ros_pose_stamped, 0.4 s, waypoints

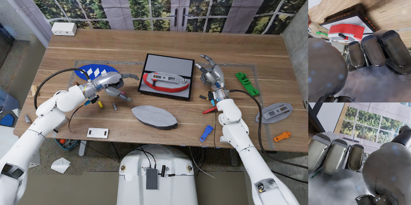R 642 -201 168, 44 89 10, -80 35 49, 95, tips -81 -111 226, -87 -228 224, -31 -144 132, -12 -150 120, 3 -158 114. L 519 105 132, -16 -64 -75, 98 -21 -3, 95, tips -84 112 221, -87 226 218, -29 146 128, -12 151 121, 5 160 111. Camera 121 -9 855, 42 1 -91, 0 -100 -2
right_pose: {position: {x: 0.6422, y: -0.2013, z: 0.1684}, orientation: {x: -0.197, y: 0.643, z: 0.537, w: 0.510}}
right_gripper: {position: 0.0950}
right_thumb: {thumb_x: -0.0814, thumb_y: -0.1109, thumb_z: 0.2258}
right_index: {index_x: -0.0871, index_y: -0.2275, index_z: 0.2236}
right_middle: {middle_x: -0.0311, middle_y: -0.1444, middle_z: 0.1316}
right_ring: {ring_x: -0.0122, ring_y: -0.1501, ring_z: 0.1196}
right_little: {little_x: 0.0027, little_y: -0.1580, little_z: 0.1144}
left_pose: {position: {x: 0.5193, y: 0.1049, z: 0.1319}, orientation: {x: 0.726, y: 0.591, z: -0.281, w: 0.212}}
left_gripper: {position: 0.0950}
left_thumb: {thumb_x: -0.0835, thumb_y: 0.1117, thumb_z: 0.2205}
left_index: {index_x: -0.0869, index_y: 0.2262, index_z: 0.2184}
left_middle: {middle_x: -0.0292, middle_y: 0.1459, middle_z: 0.1285}
left_ring: {ring_x: -0.0115, ring_y: 0.1513, ring_z: 0.1205}
left_little: {little_x: 0.0046, little_y: 0.1603, little_z: 0.1113}

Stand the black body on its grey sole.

left_pose: {position: {x: 0.4714, y: 0.0665, z: 0.1257}, orientation: {x: 0.804, y: 0.577, z: -0.113, w: 0.091}}
